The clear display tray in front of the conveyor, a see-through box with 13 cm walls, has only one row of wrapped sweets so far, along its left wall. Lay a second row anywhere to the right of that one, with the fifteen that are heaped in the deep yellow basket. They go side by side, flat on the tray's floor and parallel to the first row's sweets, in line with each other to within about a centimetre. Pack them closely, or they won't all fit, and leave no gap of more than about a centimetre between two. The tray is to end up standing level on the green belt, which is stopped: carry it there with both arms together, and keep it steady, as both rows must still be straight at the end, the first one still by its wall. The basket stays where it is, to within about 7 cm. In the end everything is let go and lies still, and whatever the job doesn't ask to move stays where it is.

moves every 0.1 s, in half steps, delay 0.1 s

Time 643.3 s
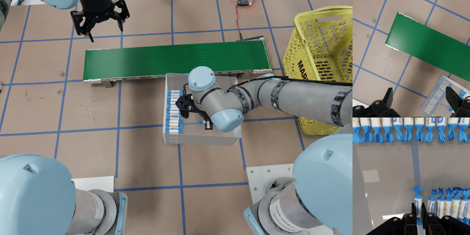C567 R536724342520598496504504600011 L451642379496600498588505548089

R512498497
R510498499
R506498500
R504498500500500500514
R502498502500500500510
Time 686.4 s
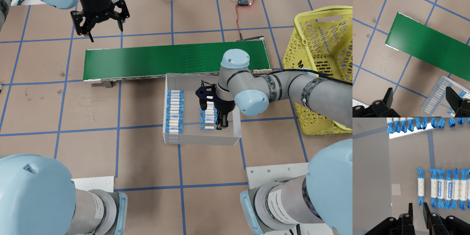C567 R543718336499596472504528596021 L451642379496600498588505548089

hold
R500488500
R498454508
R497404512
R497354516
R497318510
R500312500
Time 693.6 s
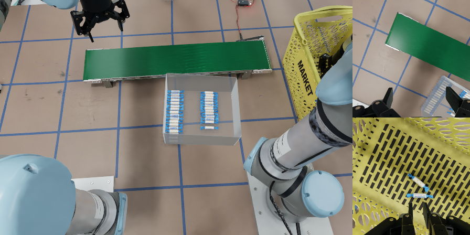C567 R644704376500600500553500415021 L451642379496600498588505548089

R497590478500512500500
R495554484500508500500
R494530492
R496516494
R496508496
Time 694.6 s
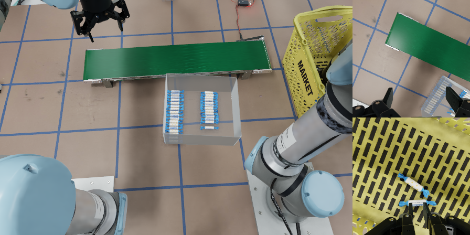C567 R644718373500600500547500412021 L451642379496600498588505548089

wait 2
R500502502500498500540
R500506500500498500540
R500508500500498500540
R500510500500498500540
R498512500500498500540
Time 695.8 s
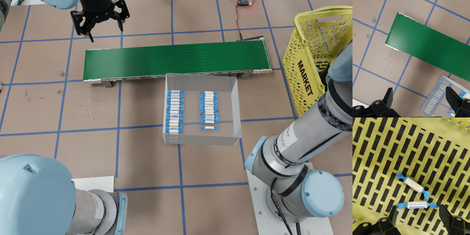C567 R644721373500600500548500412074 L451642379496600498588505548089

R500522502
R500520502
R500520502
R500514500
R500510500
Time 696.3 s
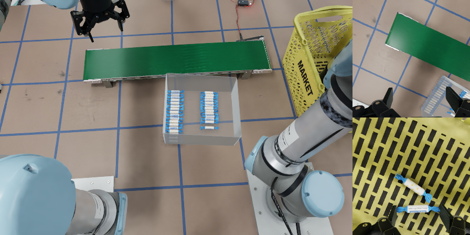C567 R644724373500600500548500412074 L451642379496600498588505548089

R500506500
R500502500500500500460
R500500500500500500460
R500498500500500500460
hold
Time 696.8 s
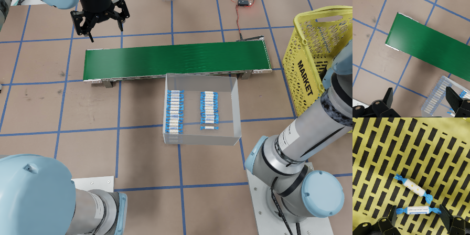C567 R644725373500600500548500412068 L451642379496600498588505548089

R500486500500500500460
R500474500500500500460
R500462502500500500460
R502466502500500500460
R502474502
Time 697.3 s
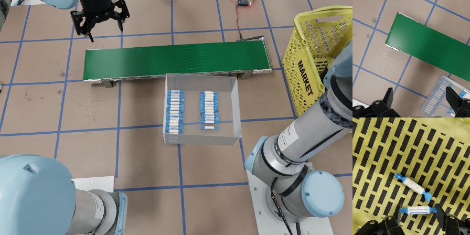C567 R644724372500600500548500412061 L451642379496600498588505548089

R500482502
R500490502
R500494502
R500496502
hold
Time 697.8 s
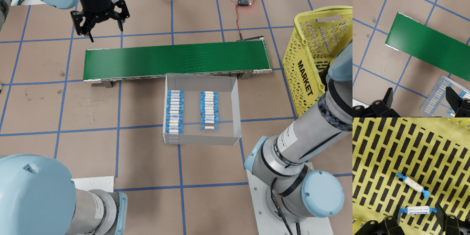C567 R644721372500600500548500412061 L451642379496600498588505548089

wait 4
R502492502
R501466510
R503428518
R501380524
R495332526
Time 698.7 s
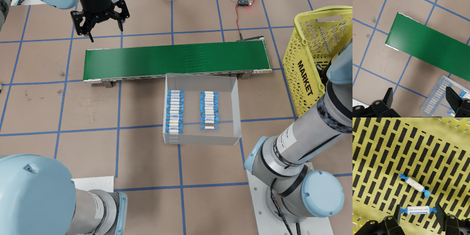C567 R644718373500600500548500412061 L451642379496600498588505548089

R483290521
R470258508
R454242492
R461298486
R451304473
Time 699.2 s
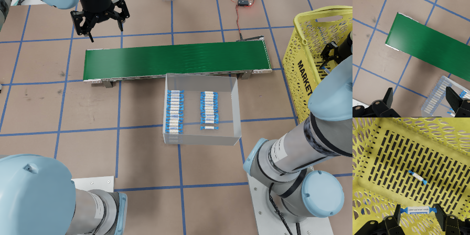C567 R642686377500600500548500412061 L451642379496600498588505548089

R448318463
R448332459
R454364461
R467408472
R479446481
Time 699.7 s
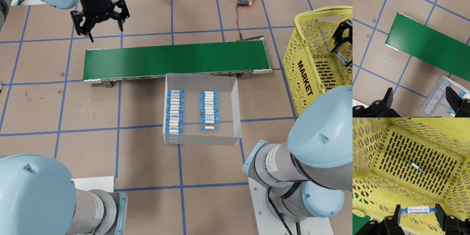C567 R634660372500600500548500412061 L451642379496600498588505548089

R489472489
R494486494
R498494498
hold
hold
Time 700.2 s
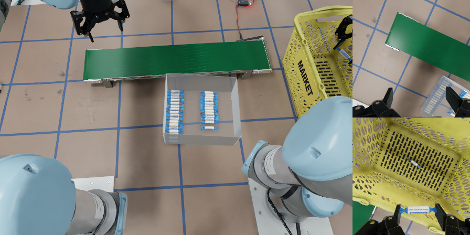C567 R632655370500600500548500412061 L451642379496600498588505548089

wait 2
R490504501500498500490
R462512508500490500490
R417524514500478500490
R363540515500464500490
R309556512500450500490
R262570499500438500490
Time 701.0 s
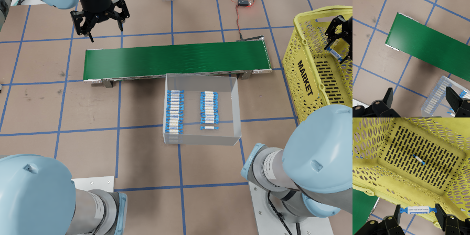C567 R624657372500600500555500416061 L451642379496600498588505548089

R304558494500450500490
R279566472500442500490
R258574447500436500490
R304560452500448500490
R284568424500440500490
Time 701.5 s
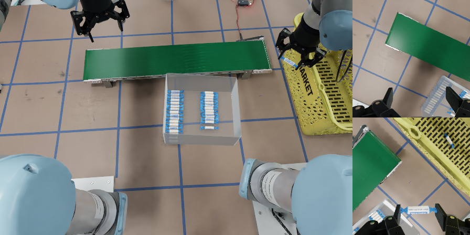C567 R591666370500600500577500436061 L451642379496600498588505548089

R275574398500434500490
R323560410500446500490
R316566386500440500490
R323566368500440500490
R326570351500438500490
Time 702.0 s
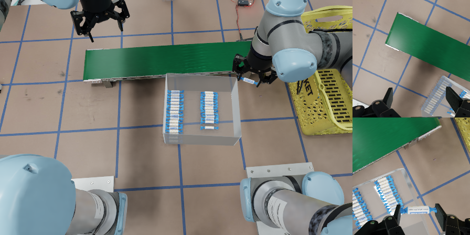C567 R560676357500600500593500463061 L451642379496600498588505548089

R342566345500440500490
R371558359500448500490
R410544389500460500490
R444530425500474500490
R468518454500484500490
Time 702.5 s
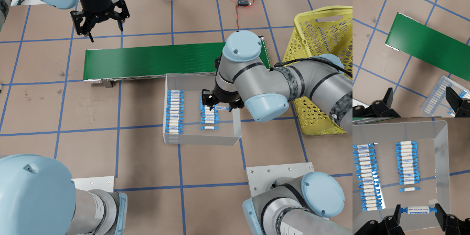C567 R538684337500600500600500491061 L451642379496600498588505548089

R485510475500492500490
R493506488
R498504494
R498504498
hold
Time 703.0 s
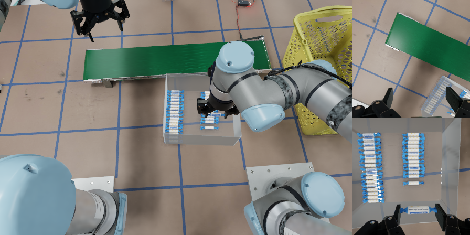C567 R535686333500600500600500496061 L451642379496600498588505548089

hold
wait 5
R500514504
R497556510
R495610512
R495660510
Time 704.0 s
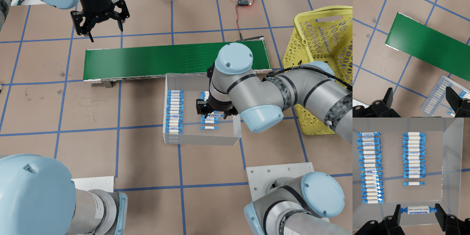C567 R535689333500600500600500496061 L451642379496600498588505548089

R498688500
R505686488
R507654482
R507606482
R505562486
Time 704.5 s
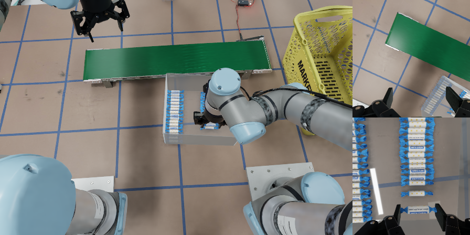C567 R535714333500600500600500496061 L451642379496600498588505548089

R502532492
R502514496
R500506498
hold
hold
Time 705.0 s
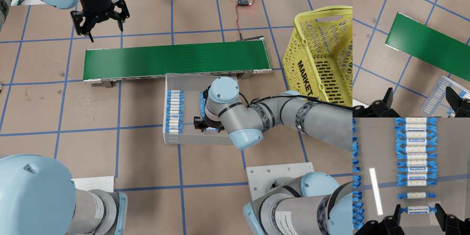C567 R535720332500600500600500496061 L451642379496600498588505548089

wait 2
R500510500
R500520500
R500528500
R500530500
R500528500
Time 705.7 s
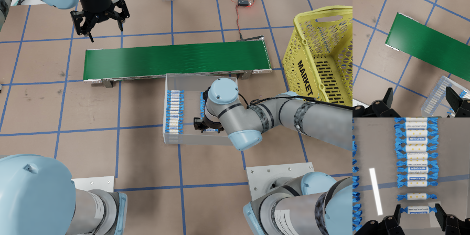C567 R535722332500600500600500496061 L451642379496600498588505548089

R500524500
R502518506
R501512512
R501506518
R501502520
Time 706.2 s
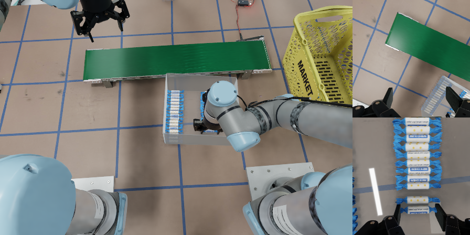C567 R535725332500600500600500496061 L451642379496600498588505548089

R501500522
R501498522
R501498516
R501498512
R500498508500500500514
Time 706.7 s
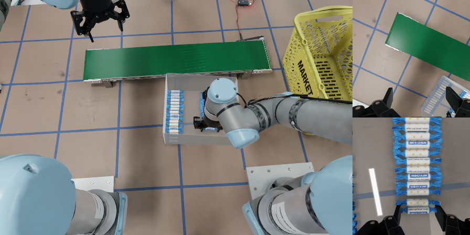C567 R535725335500600500600500496061 L451642379496600498588505548089

R500498506500500500509
R500500504500500500509
R500500504500500500509
R500500502500500500508
hold
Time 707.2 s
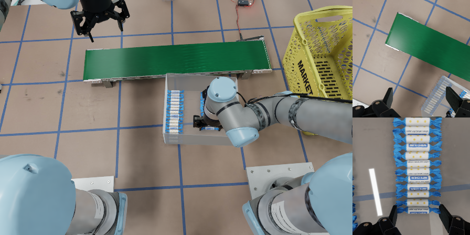C567 R535725335500600500600500496071 L451642379496600498588505548089

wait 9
R500488500
R500476500
R500466500
R500470502
R500478502
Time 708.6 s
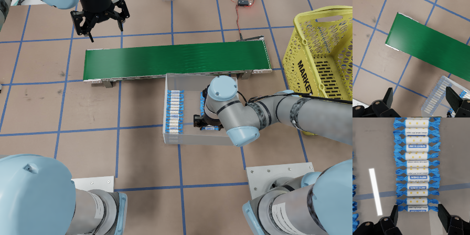C567 R535723335500600500600500496070 L451642379496600498588505548089

R500486502
R500492502
R500496502
hold
hold
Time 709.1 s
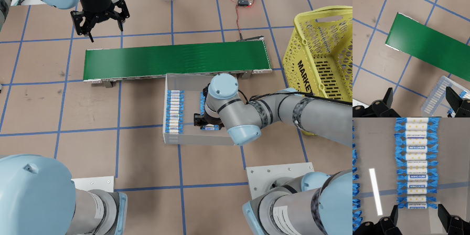C567 R535721335500600500600500496070 L451642379496600498588505548089

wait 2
R498488504
R495450512
R493400518
R493346516
R498308508
R504298496
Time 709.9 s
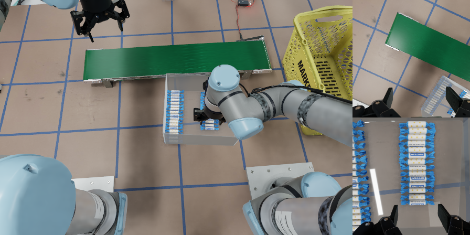C567 R535711338500600500600500496070 L451642379496600498588505548089

R507328486
R507378486
R505426488
R502460492
R502482496
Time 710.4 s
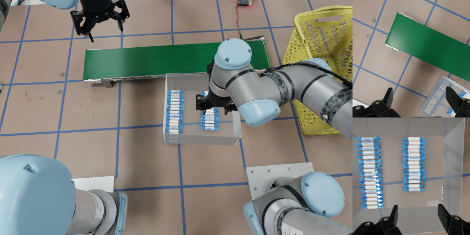C567 R535688337500600500600500496070 L451642379496600498588505548089

R500492498
hold
hold
hold
hold
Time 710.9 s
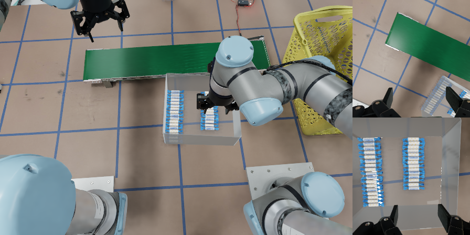C567 R535686336500600500600500496070 L451642379496600498588505548089

hold
R506500508500504500500
R522492529500516500500
R551480561500534500500
R589464597500558500500
R631448629500580500500
R676434652500600500500
R650444622500582500500
